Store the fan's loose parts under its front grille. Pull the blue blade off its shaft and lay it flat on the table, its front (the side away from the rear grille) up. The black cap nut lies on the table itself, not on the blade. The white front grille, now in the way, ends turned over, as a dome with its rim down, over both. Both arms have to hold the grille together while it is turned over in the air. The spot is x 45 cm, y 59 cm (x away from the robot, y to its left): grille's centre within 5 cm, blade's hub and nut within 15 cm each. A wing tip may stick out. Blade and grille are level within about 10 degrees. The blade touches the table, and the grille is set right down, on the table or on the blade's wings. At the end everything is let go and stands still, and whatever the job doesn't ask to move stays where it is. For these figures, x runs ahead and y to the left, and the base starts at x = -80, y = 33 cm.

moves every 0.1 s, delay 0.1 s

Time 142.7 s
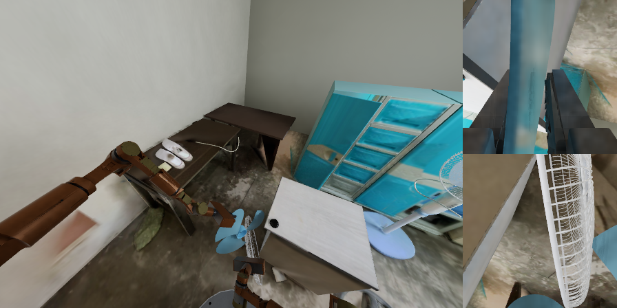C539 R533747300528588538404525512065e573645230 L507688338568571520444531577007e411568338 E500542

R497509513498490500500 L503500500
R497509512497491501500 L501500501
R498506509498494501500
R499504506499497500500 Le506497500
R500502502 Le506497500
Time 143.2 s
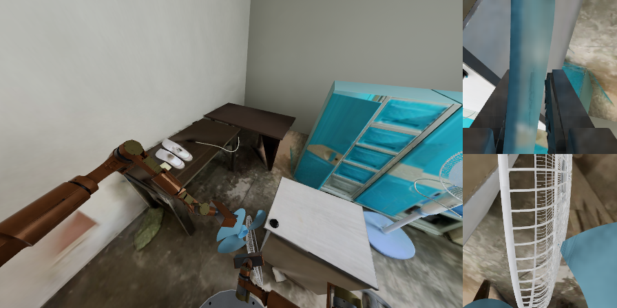C539 R532752306521590539403525496065e576646236 L509687338568571520445531577007e414567338 E500542

Re498499496
hold
hold
hold
hold
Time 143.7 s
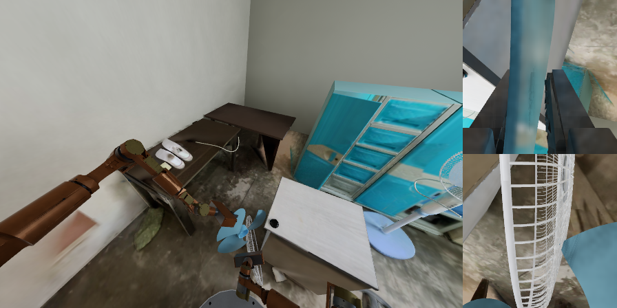C539 R532752307522590539403525495065e575646236 L509687338568571520444531577007e415566338 E500542

R502503501
R504505502
R506508504501500501500
R507511506
R507513506500499501500
R505513507
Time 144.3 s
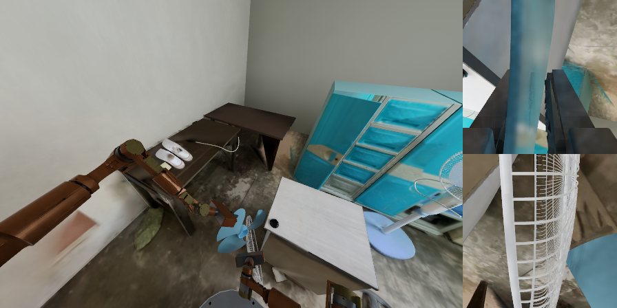C539 R534757308519590539403524494065e575646238 L509687338568571520444531577007e415566338 E500542

R505514506
R503514507e488496508
R502509505e489496505
R500505502
R500502501500501500460
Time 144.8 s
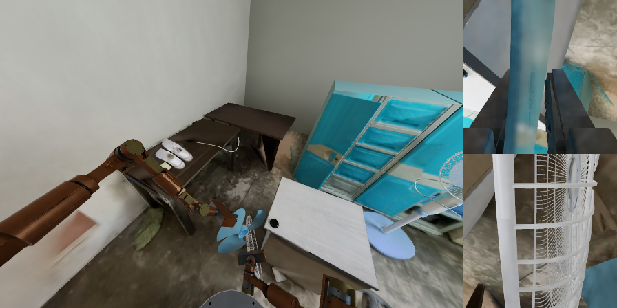C539 R537763311520590539403524494065e573645242 L509687338568571520444531577007e415566338 E500542

R500501501500501500460
R499500500500500500460
R500500500500500500469
R501500500500500500469
R501500500500500500469
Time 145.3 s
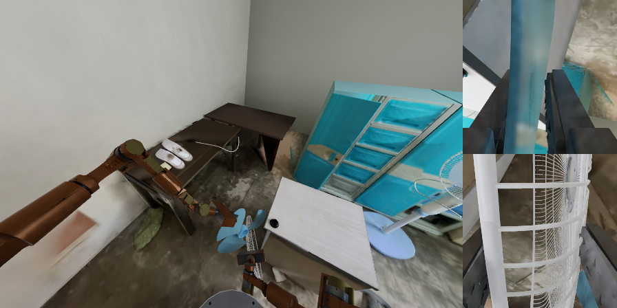C539 R536763311519590539403523495031e572645242 L509687338568571520444531577007e414565338 E500542

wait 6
L497495499
L495490498
L490478497499499499494
L484467495
L480459500502501500494e487457506
L477455505504503501494e487450505
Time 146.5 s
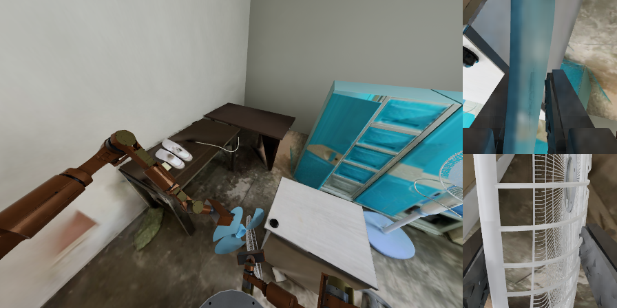C539 R536763311519590539403523495031e572645242 L501674336568571521444532576007e409554340 E500542

L480458517509507502494
L484462526514510502494
L489468528516512502494
L493472527516512501494
L495475525516512501494
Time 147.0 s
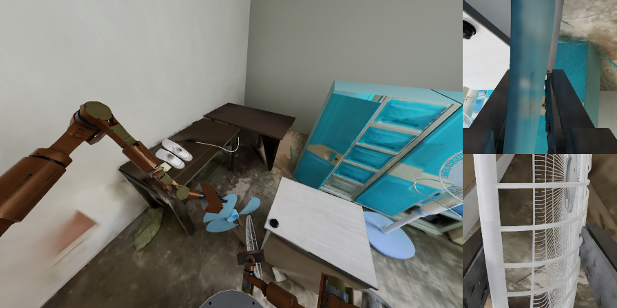C539 R536763311519590539403523495031e572645242 L494657346569568524456513589007e402536341 E500542

L496476524516512502494e495479498
L497476524517511501494e497481497
L498477523517510500494
L498477522518509500494
L499476522519508501494
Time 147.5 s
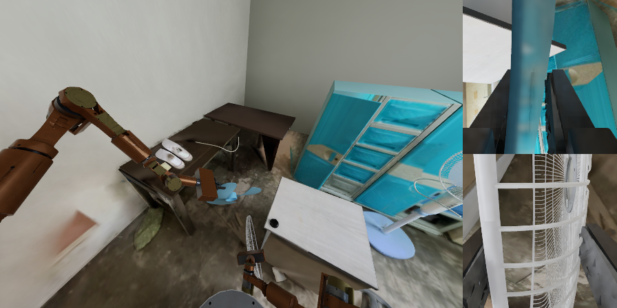C539 R536763311519590539403523495031e572645242 L492643360575559530478480595007e397527340 E500542

L499475522519508500494
L499474522519507499494e483496499
L498473524519505499494e484497499
L498471525518504499494
L498469525518502498494
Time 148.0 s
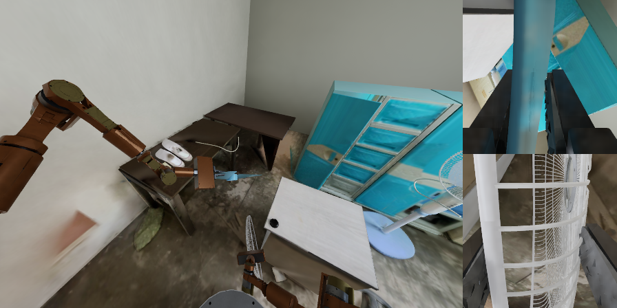C539 R536763311519590539403523495031e572645242 L491629372579546540488448585007e392523339 E500542

L499468525517501497494
L498469525516499496494e486502500
L497469525515498496494e485504500
L496470525513497495494
L496471524512496495494
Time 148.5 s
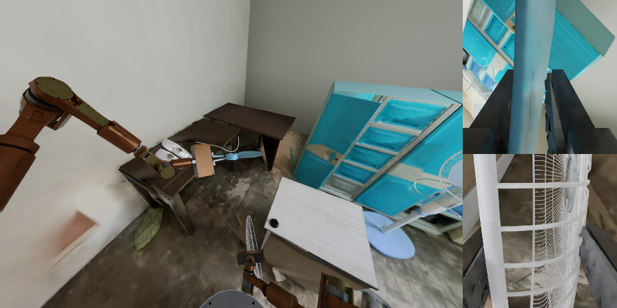C539 R536763311519590539403523495031e572645242 L490612386581526553480427566007e388522339 E500542

L496474522510496495494
L495477519509496496494
L496484513506497498494
L498491508503498498494e492505500
L499496503e493506501
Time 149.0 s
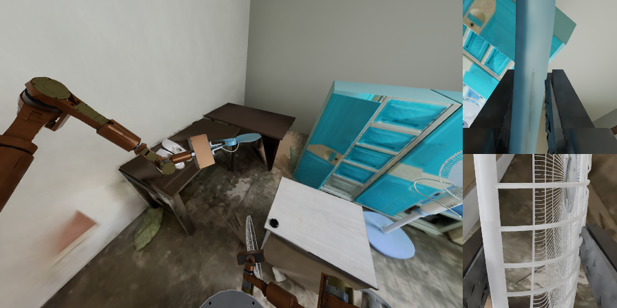C539 R536763311519590539403523495031e572645242 L489601395579513560471421555007e386522339 E500542

hold
hold
hold
hold
R497498500
R495496499
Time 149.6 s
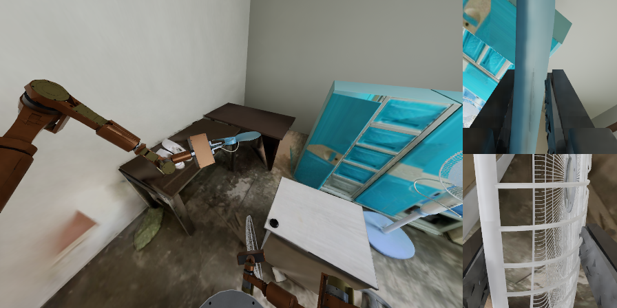C539 R536763311519590539403523495031e572645242 L488601395578513561471421554007e384523339 E500542

R495495499
R495495499
R497497500
hold
hold
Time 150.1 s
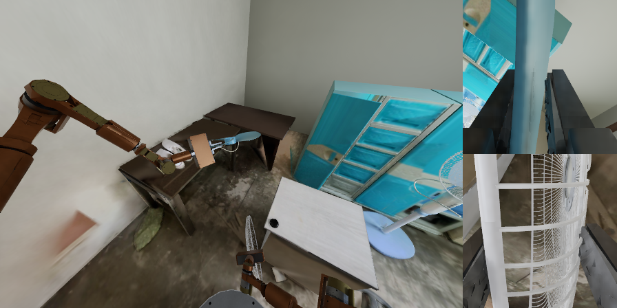C539 R535761310520590539403523495031e571644242 L488601395578513561471421554007e384523339 E500542

hold
R496498500
R492497499
R491496499
R491496500
R495498500
